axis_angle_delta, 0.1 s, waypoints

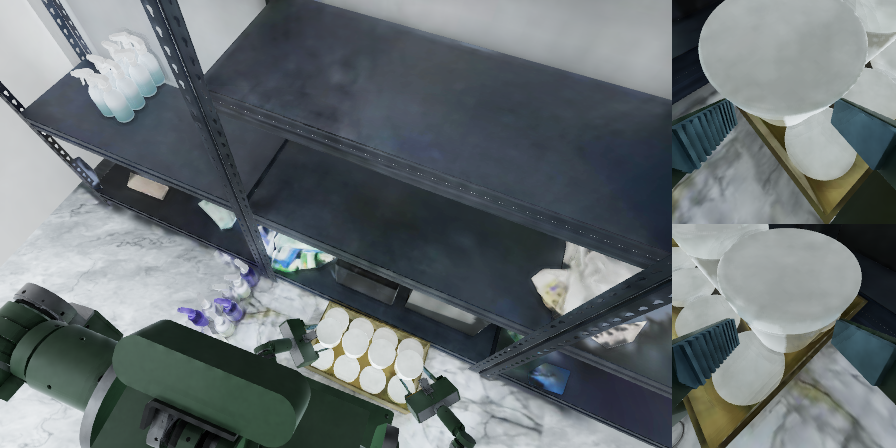R 308 -295 155, 51 53 -67, 72 -69 0, 86. L 318 59 153, 47 -44 -77, -68 -73 0, 86. Camera 37 -109 1578, 46 17 -87, 34 -94 0

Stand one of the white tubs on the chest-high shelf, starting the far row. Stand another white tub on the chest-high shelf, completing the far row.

right position: 1.0 1.0 -1.5; rotation: 0.47 -0.86 -0.21 0.6; gripper: 8.6
left position: 1.0 -0.9 -1.5; rotation: -0.18 -0.73 0.66 0.7
